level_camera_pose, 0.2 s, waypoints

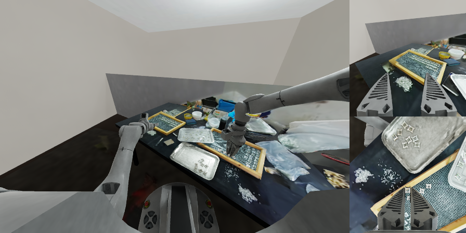R 368 534 490, 0 100 0, -22 0 98, 17. L -212 456 752, 0 44 90, 100 0 0, 119. Base. Camera 595, 0 45 89, 100 0 0
R592634372500600500478500598017 L447614438500544590600500500119 B500500500

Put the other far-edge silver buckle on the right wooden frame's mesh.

R599634373500600500478500598012
